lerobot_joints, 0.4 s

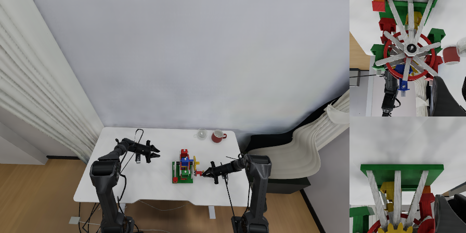R joints -6 134 -54 73 53 17, 300 -165 84, -2 76 -65, -100 -3 0, 12. L joints 4 114 -67 -62 61 -56, 377 155 233, 10 -77 -64, 99 13 0, 23. Camera -63 62 1103, 66 -1 -75, 1 -100 2
{"right_j1.pos": -5.7, "right_j2.pos": 134.2, "right_j3.pos": -53.6, "right_j4.pos": 73.1, "right_j5.pos": 52.7, "right_j6.pos": 17.1, "right_grip.pos": 12, "left_j1.pos": 4.4, "left_j2.pos": 114.1, "left_j3.pos": -67.2, "left_j4.pos": -61.7, "left_j5.pos": 60.6, "left_j6.pos": -55.6, "left_grip.pos": 23}

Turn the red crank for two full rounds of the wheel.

{"right_j1.pos": -6.4, "right_j2.pos": 129.1, "right_j3.pos": -45.5, "right_j4.pos": 75.6, "right_j5.pos": 51.8, "right_j6.pos": 12.9, "right_grip.pos": 0, "left_j1.pos": 4.4, "left_j2.pos": 114.1, "left_j3.pos": -67.2, "left_j4.pos": -61.7, "left_j5.pos": 60.6, "left_j6.pos": -55.6, "left_grip.pos": 24}
